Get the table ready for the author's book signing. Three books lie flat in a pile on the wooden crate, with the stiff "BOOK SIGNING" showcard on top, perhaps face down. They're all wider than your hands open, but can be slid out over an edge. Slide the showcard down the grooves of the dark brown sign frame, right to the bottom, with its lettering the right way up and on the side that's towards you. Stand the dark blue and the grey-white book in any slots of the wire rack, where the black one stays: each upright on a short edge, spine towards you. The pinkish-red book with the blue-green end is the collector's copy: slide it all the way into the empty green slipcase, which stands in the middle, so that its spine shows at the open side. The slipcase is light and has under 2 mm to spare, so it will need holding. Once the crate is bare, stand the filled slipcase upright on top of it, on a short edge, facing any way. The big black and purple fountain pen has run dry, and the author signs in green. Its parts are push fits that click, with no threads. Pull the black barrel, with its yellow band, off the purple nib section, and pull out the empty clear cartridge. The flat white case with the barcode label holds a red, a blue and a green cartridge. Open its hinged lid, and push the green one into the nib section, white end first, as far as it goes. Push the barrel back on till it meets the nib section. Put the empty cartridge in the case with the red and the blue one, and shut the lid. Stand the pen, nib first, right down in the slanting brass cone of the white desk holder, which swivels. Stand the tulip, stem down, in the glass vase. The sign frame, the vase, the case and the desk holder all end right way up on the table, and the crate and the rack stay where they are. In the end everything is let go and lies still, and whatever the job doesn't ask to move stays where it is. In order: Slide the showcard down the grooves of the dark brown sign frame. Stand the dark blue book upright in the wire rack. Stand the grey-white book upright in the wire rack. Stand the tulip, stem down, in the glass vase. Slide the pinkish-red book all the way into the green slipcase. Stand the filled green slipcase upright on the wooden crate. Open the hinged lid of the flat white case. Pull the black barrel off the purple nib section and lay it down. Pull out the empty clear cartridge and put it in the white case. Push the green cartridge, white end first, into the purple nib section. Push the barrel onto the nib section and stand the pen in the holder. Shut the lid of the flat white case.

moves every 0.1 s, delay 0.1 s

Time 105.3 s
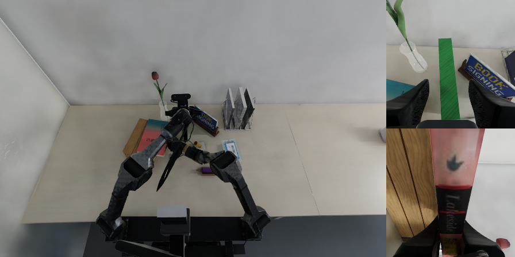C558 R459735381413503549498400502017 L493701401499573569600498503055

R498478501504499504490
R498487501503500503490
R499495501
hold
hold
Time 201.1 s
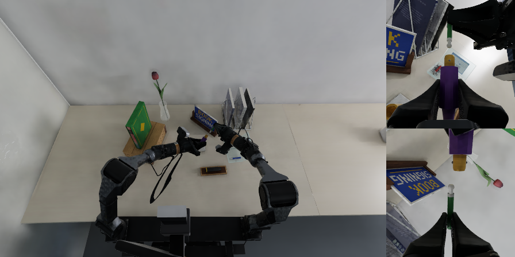C558 R528708384443534575437424486006 L518720365588531535546455424022

R495502499500497503494
R498503501499499503494
R498504501
R498504501
R499502501
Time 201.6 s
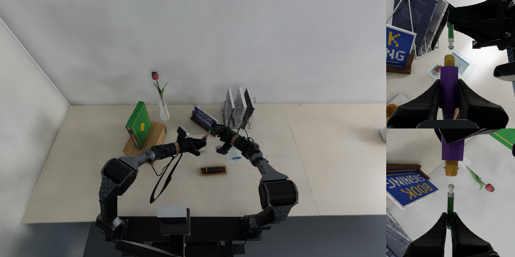C558 R527708383440533573438423485006 L518720365588531535546455424022

hold
hold
hold
hold
R499501500
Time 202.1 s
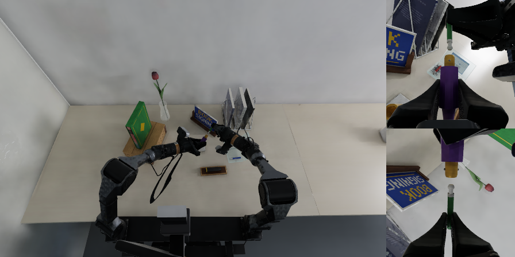C558 R527709384440532573439422485006 L518720365588531535546455424022

R499501499
R498502498
R496503496
R495504495
R495505494
R494505494
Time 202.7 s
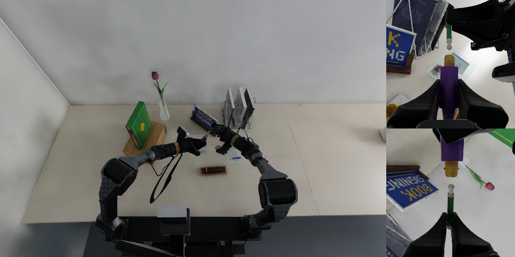C558 R527709384440532574440421486006 L518720365588531535546455424022

R495505494
R495504494
R495504494
R495503494
R495503494
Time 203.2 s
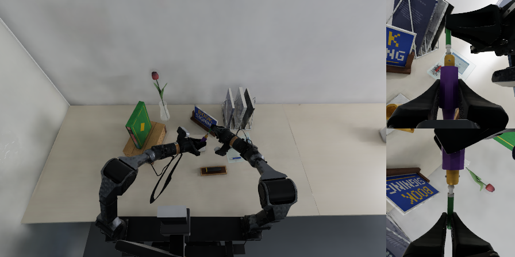C558 R526710382440532574440421486006 L518720365588531535546455424022

R496502495
R497501496
R497501496
R497501496
R497501496
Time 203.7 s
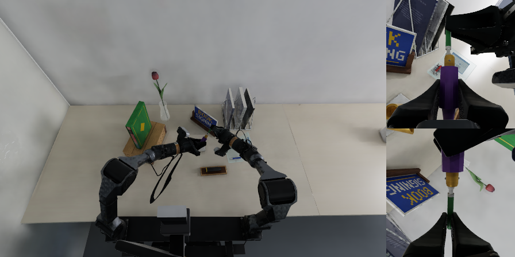C558 R526711382440532574440421486006 L518720365588532535546455424022

R498501497
R499500498
hold
hold
hold
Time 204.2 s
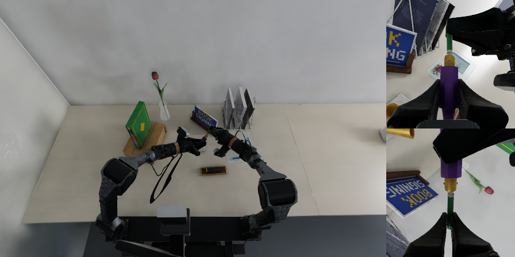C558 R525711381440532573440422485006 L518720365588532535546455424022

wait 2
R500500500
R499501499
R498502497
R497504496
R496504496
R496504496
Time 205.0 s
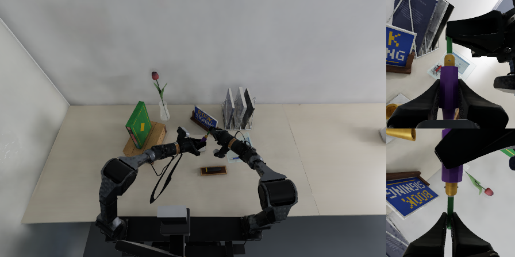C558 R524712380440533573439422485006 L518720365588531535546455424022

R496504496
R497504496
R497504496
R496504496
R496505495
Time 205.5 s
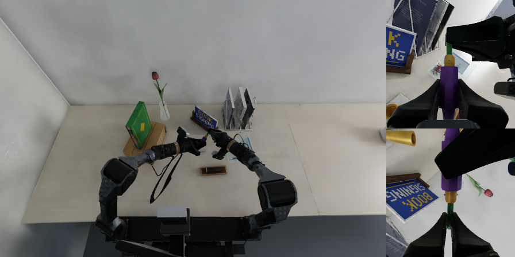C558 R523713379440532574439422485006 L518720365588531535546455424022

R496505495
R496505496
R498502498
R499501499
R499501499
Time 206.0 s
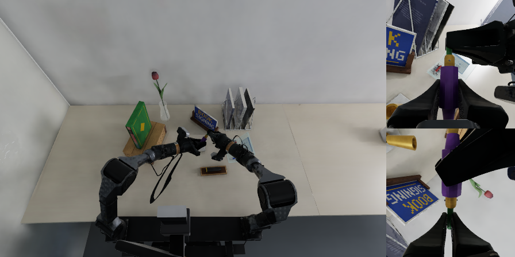C558 R522714378440533573439422485006 L518720365588531535546455424022

R499501499
R499501499
R499501499
R499501499
hold
hold
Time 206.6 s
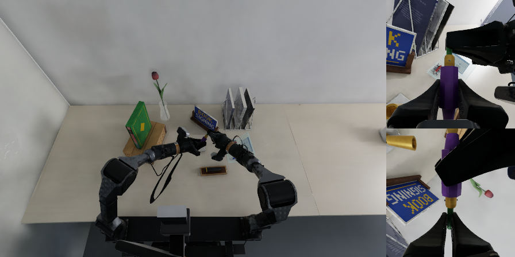C558 R522714378441533574439422485006 L518720365588531535546455424022

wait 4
R499501499500500500520
R499501499500500500520
R499500500500500500514
R502497503
R502496504
R502496503
R504496501
R506495498
R508494495
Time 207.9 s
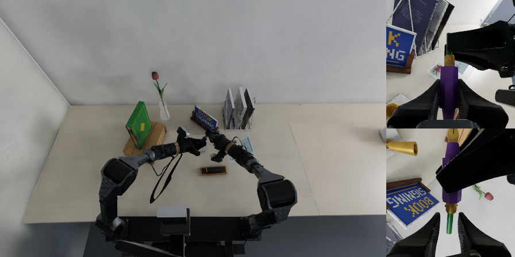C558 R522714376440533573439422485025 L518720365588532534546455424022

R509495492
R508497490
R507499490
R506499492
R506499492
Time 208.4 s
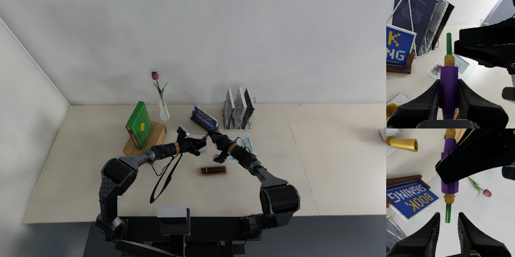C558 R524712374440532573439422485025 L518720365588532534546455424022

R507499492
R506499493
R504500495
R502501496
R502501497
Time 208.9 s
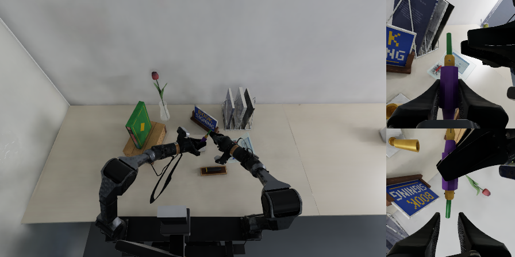C558 R526711372440532573439422485025 L518720365588532534546455424022

R502502498
R502501498
hold
hold
hold
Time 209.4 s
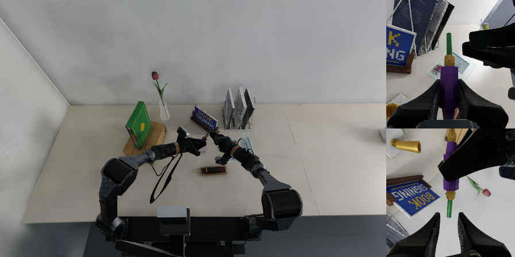C558 R526712372440533573439422485025 L518720365588532534546455424022

hold
R502501501496504504520
R504501501492509508520
R509503500484517515510
R513505499477525521500
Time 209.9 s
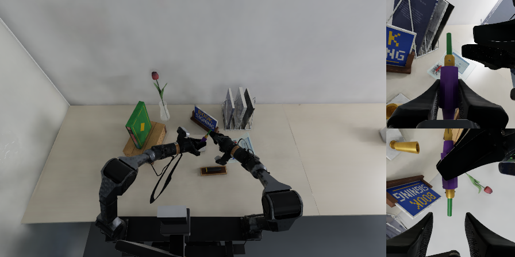C558 R527711372443533575445417495044 L518720365588531534546455424022

R514508496473529526500
R515510494472531528500
R515511490472531529500
R515512487472531529500
R513513482473531529500
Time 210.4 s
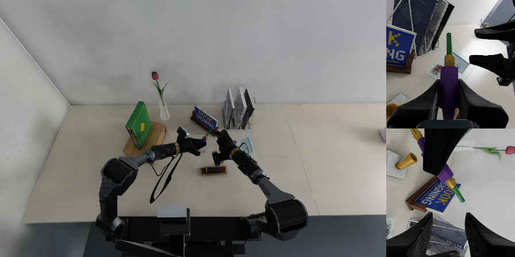C558 R533713369461545581486411543044 L518720365588531534546455424022

R512514480473532529500
R510516476474532529500
R510517474473532529500
R510520477474533529500
R510522480474533528500
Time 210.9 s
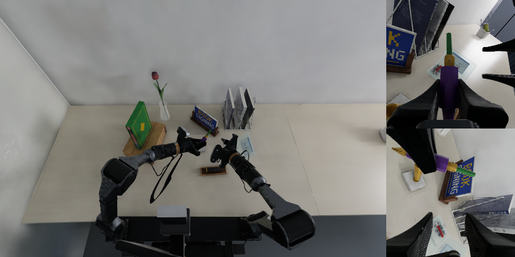C558 R537717361477560576543436564044 L518720365588531534546455424022

R510525487475534528500
R510524492476534526500
R509524496477536526500
R508527496476537525500
R507528494476538524500
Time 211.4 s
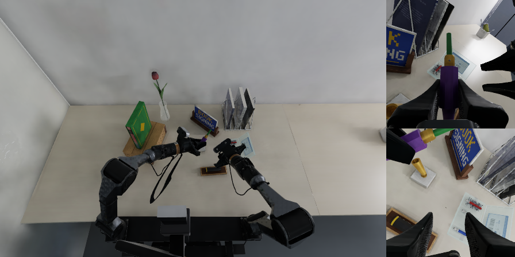C558 R542726358486576563587480545044 L518720365588531534546455424022

R505527492477538523500
R503526491477539523500
R501525490477539522500
R498523489476539522500
R496522488476539521500
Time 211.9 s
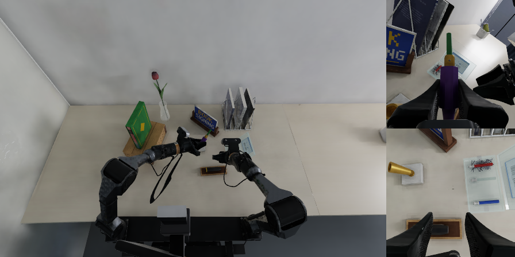C558 R544735355489589545598516492044 L518720365588531534546455424022

R494521487476540520500
R492520487475540519500
R490518487475540518500
R488517487475539518500
R485514487474539518500
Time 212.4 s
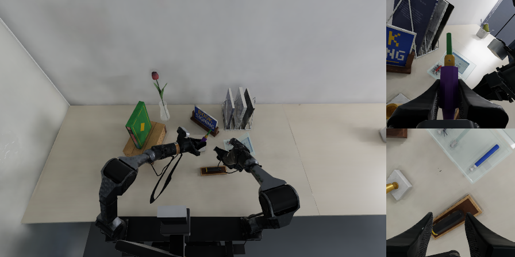C558 R542742351485596523570527434044 L518720365588531534546455424022

R484513487473539517500
R482511488472539516500
R481509489472539516500
R483507490476531513500
R486505491480524510500
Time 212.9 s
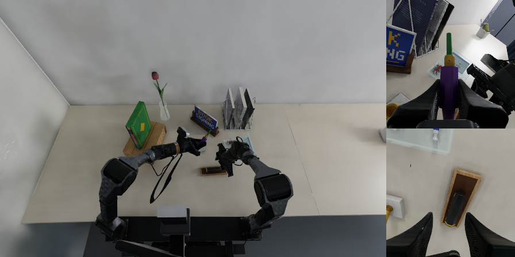C558 R537747347471596504519510402044 L518720365588531534546455424022

R490503493487513506500
R494502495492505503500
R496502496495501502500
R497502496496500502500
R497502495496499501500
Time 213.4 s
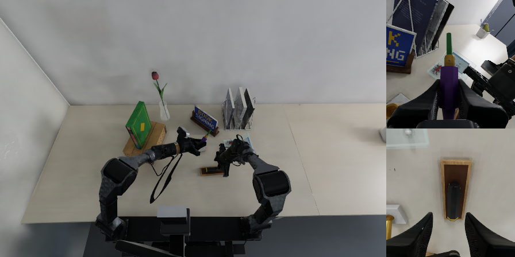C558 R535747347468595500507503400044 L518720365588531534546455424022

R497502495496499501500
R497502496497499501500
R498501498
hold
hold
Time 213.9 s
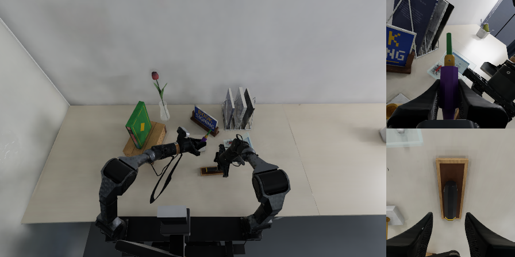C558 R535747346467594497507499400044 L518720365588531534546455424022

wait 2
R500502500
R499505499
R499510499
R499515499
R500519499501499499500
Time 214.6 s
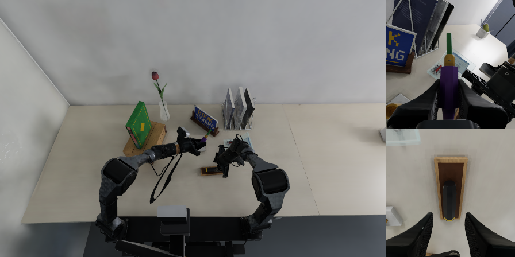C558 R534749345466594495508498400044 L518720365588531534546455424022

R500519500
R500515500
R500512500
R500511499
R500511499
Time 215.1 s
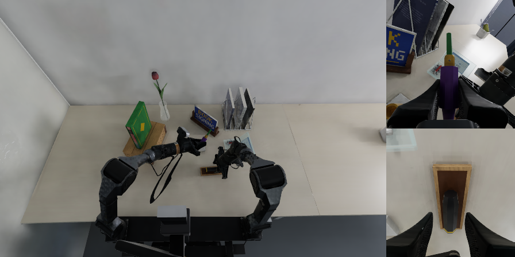C558 R535755345467594496508499400044 L518720365588531534546455424022

R500511499
R500511499
R500511499
R500508499
R500505499
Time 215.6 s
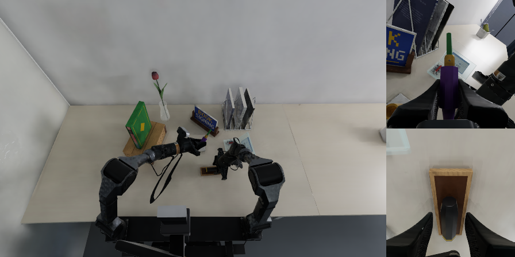C558 R534758345467594496508498400044 L518720365588531534546455424022

R500503498
R500503498
R500503498
hold
hold
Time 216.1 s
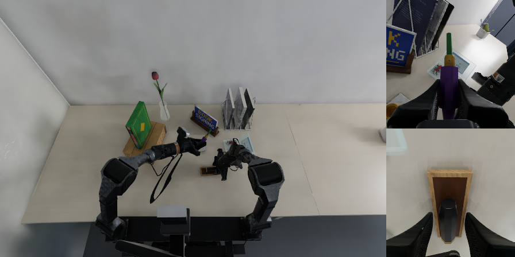C558 R534759345467594496508499400044 L518720365588531534546455424022

hold
R500500500500499500460
R500500500500499500460
R500500500500499500470
R500500500500500500479
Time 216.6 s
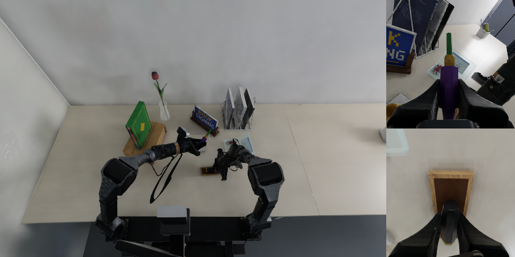C558 R534759345467594497509500400022 L518720365588531534546455424022

R500500500500500500479
R500500500500500500479
R501495500
R501490500
R501480500
R500470500
R500470501
R501474501
R501483501
